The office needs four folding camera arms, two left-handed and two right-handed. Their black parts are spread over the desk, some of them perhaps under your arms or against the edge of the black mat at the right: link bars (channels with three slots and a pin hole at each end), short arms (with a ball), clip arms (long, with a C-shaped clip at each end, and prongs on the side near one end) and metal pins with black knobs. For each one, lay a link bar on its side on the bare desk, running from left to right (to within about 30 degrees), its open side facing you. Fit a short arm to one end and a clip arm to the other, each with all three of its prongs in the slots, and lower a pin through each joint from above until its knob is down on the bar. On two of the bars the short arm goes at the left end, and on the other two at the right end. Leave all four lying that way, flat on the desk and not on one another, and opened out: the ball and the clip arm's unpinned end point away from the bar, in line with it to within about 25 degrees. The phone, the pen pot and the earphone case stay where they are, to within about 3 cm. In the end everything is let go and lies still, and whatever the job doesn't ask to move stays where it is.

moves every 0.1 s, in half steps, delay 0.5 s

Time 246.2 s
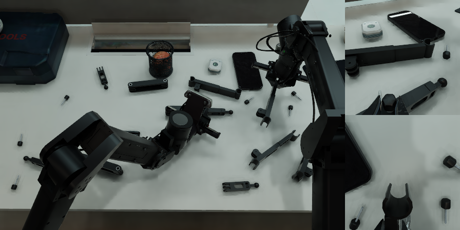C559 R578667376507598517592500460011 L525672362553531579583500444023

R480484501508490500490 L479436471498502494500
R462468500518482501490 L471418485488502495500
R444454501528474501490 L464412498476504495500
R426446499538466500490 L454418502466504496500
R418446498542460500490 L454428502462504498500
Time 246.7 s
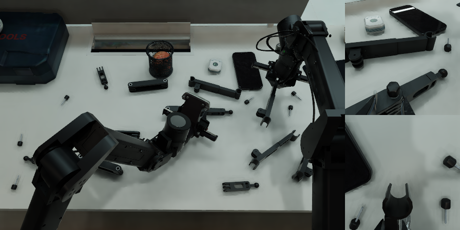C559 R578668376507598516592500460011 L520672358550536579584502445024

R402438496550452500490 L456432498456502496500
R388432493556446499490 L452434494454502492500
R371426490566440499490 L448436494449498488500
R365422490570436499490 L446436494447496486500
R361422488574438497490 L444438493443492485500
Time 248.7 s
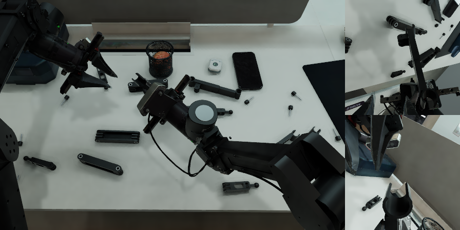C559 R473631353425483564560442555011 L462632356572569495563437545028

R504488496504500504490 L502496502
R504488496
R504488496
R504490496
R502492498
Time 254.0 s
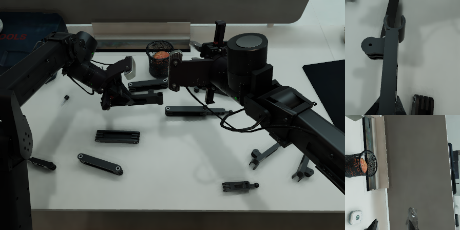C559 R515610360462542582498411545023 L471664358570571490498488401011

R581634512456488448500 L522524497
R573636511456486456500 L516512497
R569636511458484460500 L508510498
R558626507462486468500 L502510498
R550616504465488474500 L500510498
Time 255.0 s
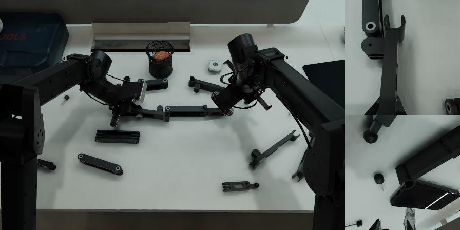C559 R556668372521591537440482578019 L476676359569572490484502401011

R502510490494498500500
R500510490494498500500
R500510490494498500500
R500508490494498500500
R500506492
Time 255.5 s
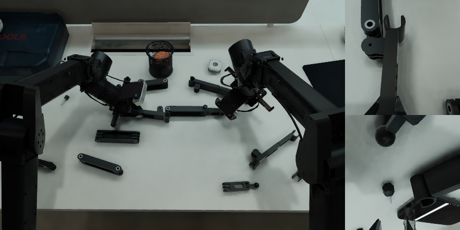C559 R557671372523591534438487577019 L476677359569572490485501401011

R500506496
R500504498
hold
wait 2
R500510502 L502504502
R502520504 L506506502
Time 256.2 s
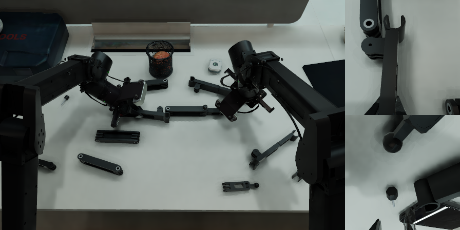C559 R557672371522592532437488577019 L476678359569572490485501401011

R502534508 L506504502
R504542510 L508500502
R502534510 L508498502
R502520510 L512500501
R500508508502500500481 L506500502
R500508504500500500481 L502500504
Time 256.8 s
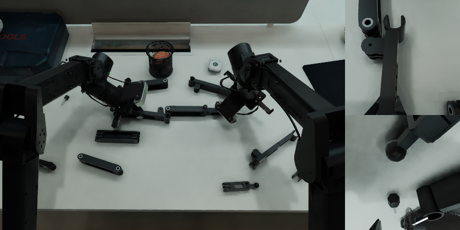C559 R557676370523592531437489577019 L477679358568572489484500401011

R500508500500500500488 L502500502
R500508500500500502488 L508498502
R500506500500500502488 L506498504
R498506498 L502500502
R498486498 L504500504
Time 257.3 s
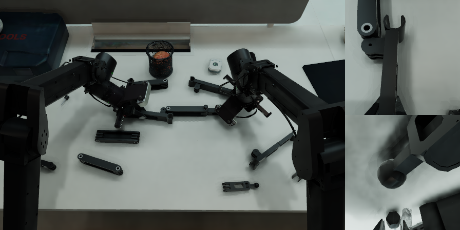C559 R558680372523592532437489577013 L478679358568572489484500401011

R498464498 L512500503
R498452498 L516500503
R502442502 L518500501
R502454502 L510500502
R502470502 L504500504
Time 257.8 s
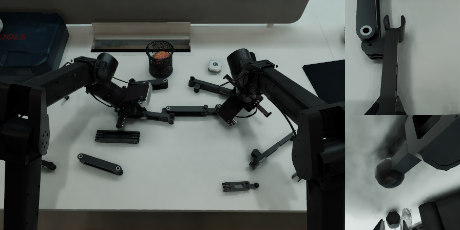C559 R558680372523592533437488577013 L479679358568572489484500401011

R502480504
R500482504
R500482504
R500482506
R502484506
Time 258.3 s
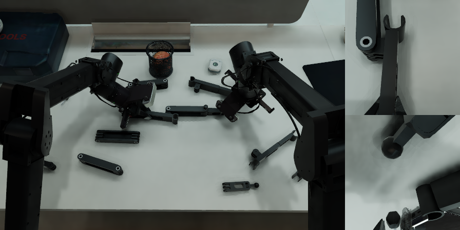C559 R558674371522593530437489577013 L482679358569572489484500401011

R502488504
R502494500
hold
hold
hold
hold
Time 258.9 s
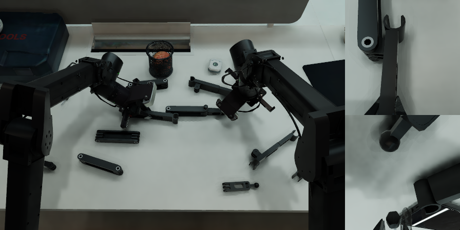C559 R558672372522592532437489577013 L482679359569572490484500401011

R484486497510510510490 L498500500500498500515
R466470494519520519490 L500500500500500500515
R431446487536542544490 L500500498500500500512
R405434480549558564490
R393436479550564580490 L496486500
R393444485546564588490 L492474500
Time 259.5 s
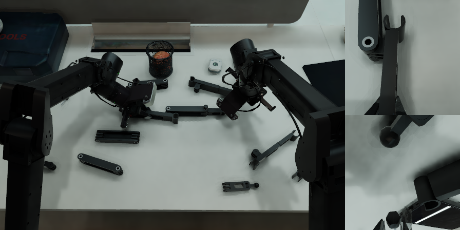C559 R558671371522592532439487578013 L482679359568572490485501401013

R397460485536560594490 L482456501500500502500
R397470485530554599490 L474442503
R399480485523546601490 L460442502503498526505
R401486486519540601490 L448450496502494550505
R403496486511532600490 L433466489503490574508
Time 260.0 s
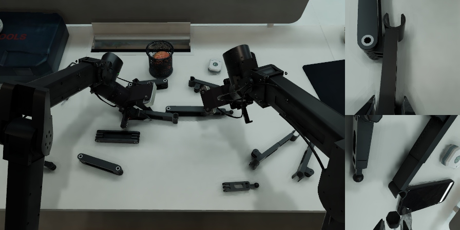C559 R539658365501582557490443582013 L482678359568573489485499401025

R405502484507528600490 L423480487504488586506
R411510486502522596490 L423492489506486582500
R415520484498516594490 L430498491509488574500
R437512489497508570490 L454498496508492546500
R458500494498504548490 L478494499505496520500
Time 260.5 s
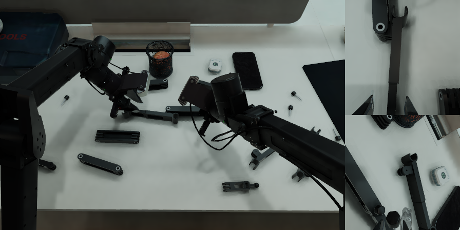C559 R518657358472561574560451564013 L471667360546589494488499401031

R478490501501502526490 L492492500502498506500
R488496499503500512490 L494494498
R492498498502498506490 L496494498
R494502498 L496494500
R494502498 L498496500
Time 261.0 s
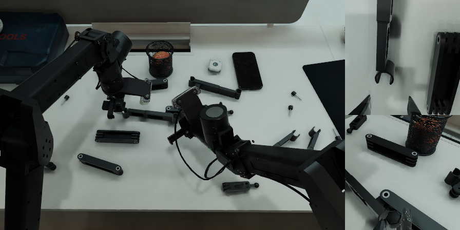C559 R503661355452540578584495554013 L460667359501600500494500400034

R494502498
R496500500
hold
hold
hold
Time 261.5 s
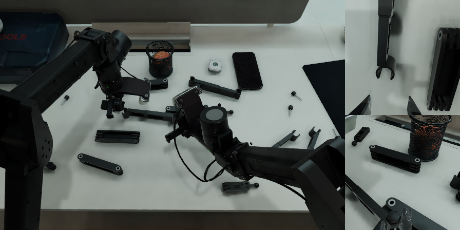C559 R502661354450538578584499554013 L459666358500600500495500400034

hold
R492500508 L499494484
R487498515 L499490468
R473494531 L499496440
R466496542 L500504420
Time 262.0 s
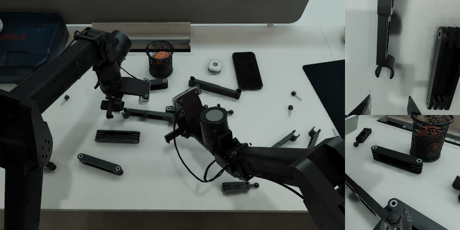C559 R501661354450537578584500554013 L459666359500600500495500400034

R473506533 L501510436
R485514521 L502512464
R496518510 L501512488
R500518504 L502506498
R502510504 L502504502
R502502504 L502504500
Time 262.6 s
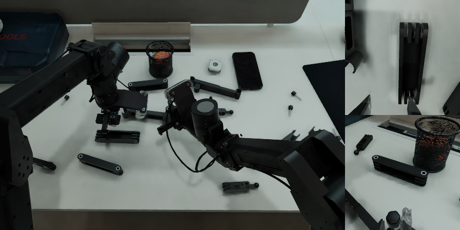C559 R495660361448536578583500555013 L458665344499600500494500400034

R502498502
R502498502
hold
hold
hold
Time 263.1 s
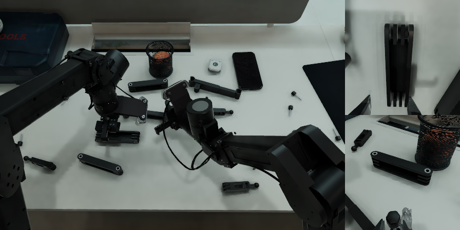C559 R494664362449537577583500555013 L458666342500600501495501400034

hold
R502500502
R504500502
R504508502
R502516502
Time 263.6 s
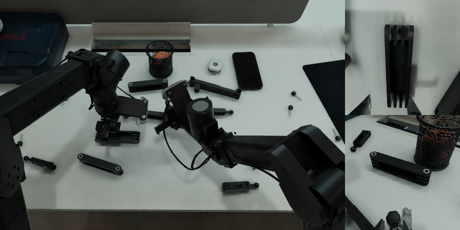C559 R494664362449537578584500555013 L458666342500600501495501400034

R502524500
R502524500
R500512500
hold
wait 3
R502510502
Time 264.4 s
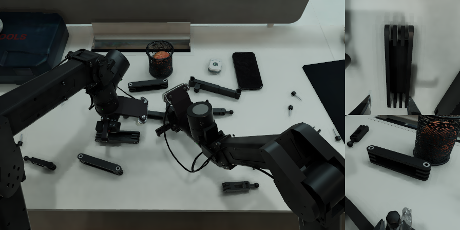C559 R495668362450537578584500554013 L458666342500600501495501400034

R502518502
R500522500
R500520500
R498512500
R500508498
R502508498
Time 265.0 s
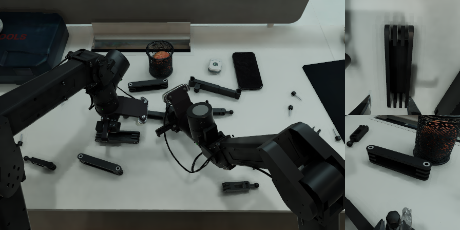C559 R495669363450537578584500554013 L458666342500600501495501400034

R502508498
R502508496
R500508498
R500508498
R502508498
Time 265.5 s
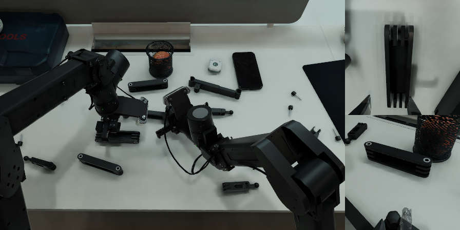C559 R495671363449535579584500554013 L458666342500600501495501400034

R502508498
R500506498
R500506498
R500506498
R500506498
R500506498498500498514 L488486493504482498500
R502504498498500498512 L477474485508468496500
R500500498498500500509 L455446470516436489500
R500490500 L440430459523408485500
R502488498 L430428451527392481500
R504486496 L430438451527388477500
R513472483 L428452451527386473500
R521458471 L426460451529384469500
R507448470502494494500 L430474455527392467500
R489438474502486490500 L436482459526400465500
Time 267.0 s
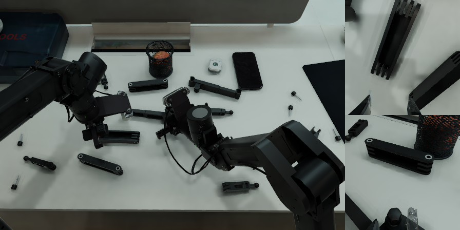C559 R495672363449538578584500555023 L447655333503599515547511412034

R465448476497472478509 L459490478519434475500
R449458476493462468509 L482494493511464485500
R441470473488454462511 L496498504506486494500
R441480469486452463507 L498496504504494498500
R441490469484448465510 L500494506
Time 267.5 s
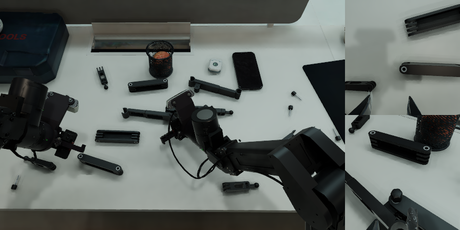C559 R497667355449544574582498557023 L429647319501593538598505483034

R440500465480446465507 L500496506
R442502465481446469508 L500496506
R442502465481446475505 L500496506
R448508466481450481500 L500496504
R454510466483452485500
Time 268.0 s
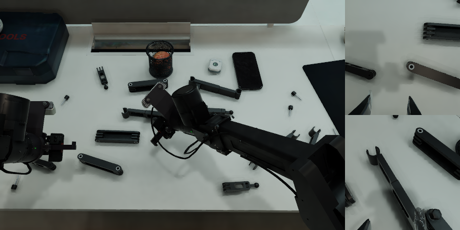C559 R484663350444568548555487583040 L427647318500591541600500499034

R465504474488464491500
R475498481492476496500
R486490493498488500500
R490486500502494504500
R490482504504496506500
